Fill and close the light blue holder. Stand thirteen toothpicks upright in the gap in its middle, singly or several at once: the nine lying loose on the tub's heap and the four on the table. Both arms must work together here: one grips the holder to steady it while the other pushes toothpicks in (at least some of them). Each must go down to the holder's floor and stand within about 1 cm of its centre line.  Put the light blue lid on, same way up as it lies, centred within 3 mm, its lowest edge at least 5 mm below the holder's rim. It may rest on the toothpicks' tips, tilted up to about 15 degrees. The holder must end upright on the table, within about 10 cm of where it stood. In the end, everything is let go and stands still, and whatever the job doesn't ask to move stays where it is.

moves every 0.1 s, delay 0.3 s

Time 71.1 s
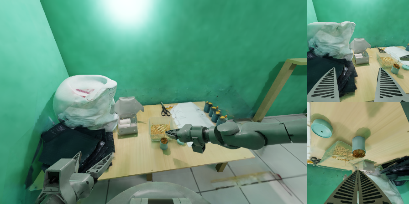C532 R520637381435553555436500423000e625543285 L442611326497539592600501503119e441558165 E500533

R498499499
R498500498
R498500499
R498500499
R498500498
R498500498
R498500499
R498501499
R498502499
R499505499
R499507499
R498510499
R498512499
R498513499
R498513500
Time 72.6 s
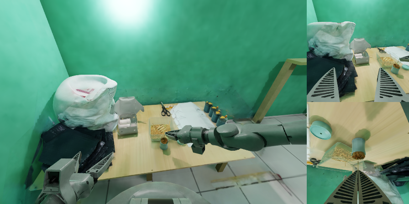C532 R520639381435553555436500423000e625544285 L442611326497539592600501503119e441558165 E500533

R498514500
R498514499
R498511498
R498507499
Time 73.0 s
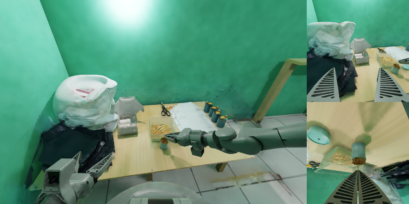C532 R520644381435553555436500424000e624547286 L442611326497539592600501503119e441558165 E500533

R497503499500500500514
R497501499500500500513
R498500499500499500511
R498500499
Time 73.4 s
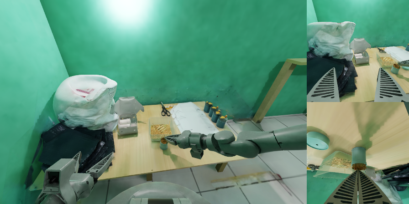C532 R520648381435553555435500424001e622549287 L442611326497539592600501503119e441558165 E500533

R498499499
R498499500
R498499500
R498499499
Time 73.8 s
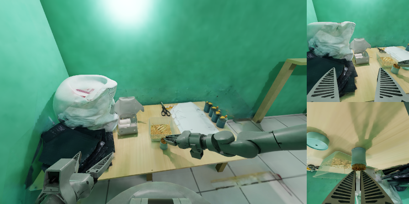C532 R520648381435553554436500423013e622549287 L442611326497539592600501503119e441558165 E500533

R498499499
R498500499
R498500499
R498499500
R498499500
R498499499
R498500499
hold
R498499500
R498499500
R498499499
hold
R499497499498503502540
R499493498495505505540
R501490497490511510531
R502488496486516514513
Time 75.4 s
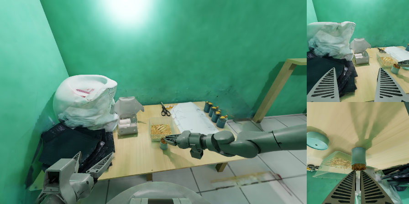C532 R520648381435553555435499424022e622549287 L442611326497539592600501503119e441558165 E500533

R502490493482520518506
R502492492479522521500
R502495492479523523500
R502497491480523523500
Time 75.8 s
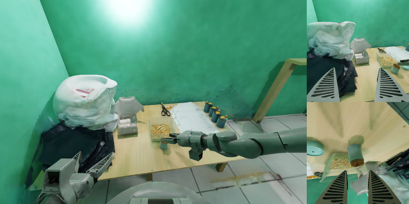C532 R521644380438553558424476440061e624549283 L442611326497539592600501503119e441558165 E500533

R501500490480523524500
R501501490480523524500
R501504489480522524500
R500506489481522525500
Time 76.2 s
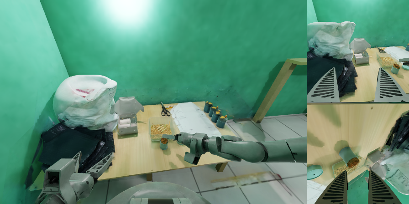C532 R522643377442551563424438481062e627551278 L442611326497539592600501503119e441558165 E500533

R501508490481523525500
R501509489481522525500
R500510489482522526500e499516487
R500512489482522527500e498517487
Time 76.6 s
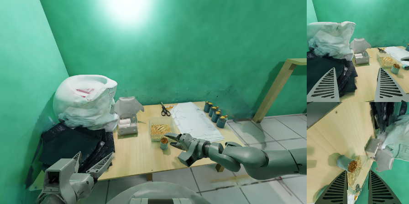C532 R522645373446550567453415525062e627555273 L442611326497539592600501503119e441558165 E500533

R500518485481521527500
R498515488482521527500
R498513492483521528500
R497513493484520529500
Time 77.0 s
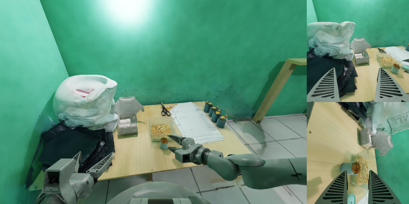C532 R522647371450549571494416553062e627560270 L442611326497539592600501503119e441558165 E500533

R497513494484520529500
R497513495484521529500
R496512498486520529500
R495512499487519528500e490524487
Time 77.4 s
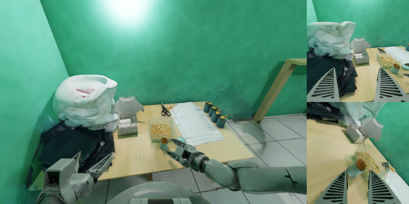C532 R522652368453548574549444567062e625567267 L442611326497539592600501503119e441558165 E500533

R495511500489516523500e490522488
R495515495490512518500
R496509499495507511500
R496503502498503506500
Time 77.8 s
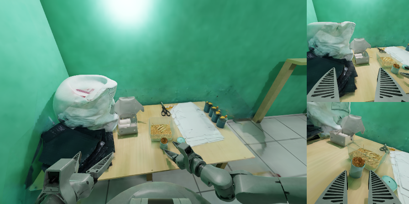C532 R521655370457545578582483555062e622574264 L442611326497539592600501503119e441558165 E500533

R497501502499501503500
R498498502
R499498501
R499498501
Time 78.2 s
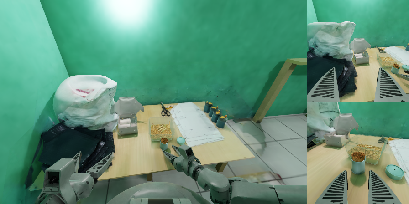C532 R520659369458546578588499548062e619578262 L442611326497539592600501503119e441558165 E500533

R499498501
hold
hold
hold
R499500502
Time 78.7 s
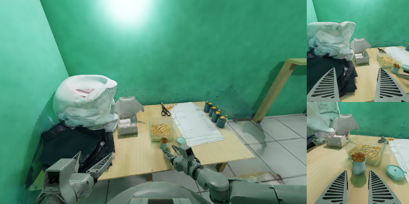C532 R519659370457545578588500548062e619578263 L442611326497539592600501503119e441558165 E500533

R498502505
R495503510
R493503514
R492501516
R492500516
R492499515
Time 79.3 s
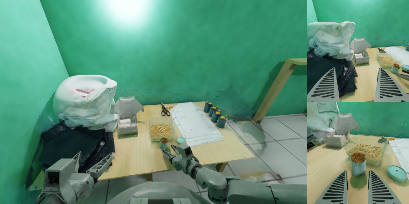C532 R518660372457545578588500548062e617580264 L442611326497539592600501503119e441558165 E500533

R492499514
R494499511
R496498508
R499499504500500499485
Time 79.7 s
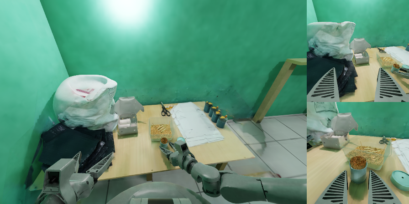C532 R515661378457545578588500548062e614582267 L442611326497539592600501503119e441558165 E500533

R500499502500500499485
R501499502500500500494
hold
hold
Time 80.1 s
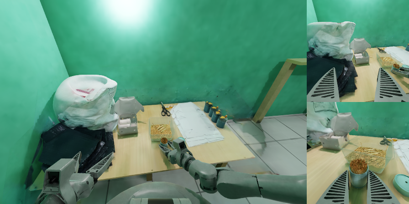C532 R514661380457545578588500548051e613582269 L442611326497539592600501503119e441558165 E500533

hold
R500499499
R500499496
R500499492
R500501489
R500502489
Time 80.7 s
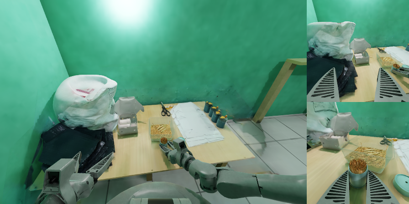C532 R514660380457545578588500548048e613582269 L442611326497539592600501503119e441558165 E500533

R500502491
R500501495e500503494
R500502496e499503495
R499503495
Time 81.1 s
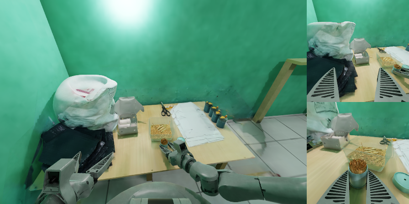C532 R514660378458545578588500547048e614582268 L442611326497539592600501503119e441558165 E500533

R498502496
R499502497
R499502497
R499502497
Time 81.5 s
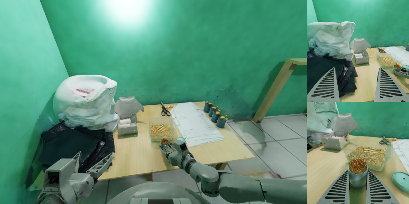C532 R514660377458545579588500547048e614583266 L442611326497539592600501503119e441558165 E500533

R499502497
R499502497
R499502497
R499501498
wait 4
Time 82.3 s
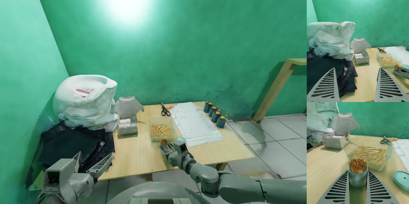C532 R514660376457545578588500548048e614583266 L442611326497539592600501503119e441558165 E500533

L504502504500500500460
L508503509500500500460
L516508519501500500460
L523511527502500500460
L529512535503500500460
L533513540504500501484
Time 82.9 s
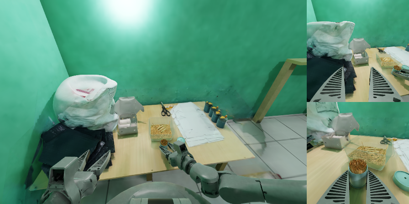C532 R514660376457545578588500548048e614583266 L445612329497539592600501503070e441563168 E500533

L534513543505501501500
L534512544505502501500
L535511544503504502500
L535510544501506502500
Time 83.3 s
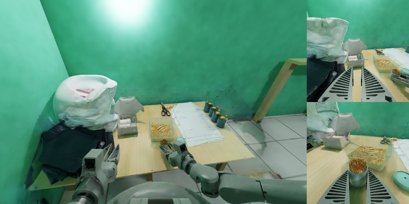C532 R514660376457545578588500548048e614583266 L458618342497536593600501503023e442580180 E500533

L535511544498509503500
L537512544496512503500
L536512544495514504500
L536512544495515504500
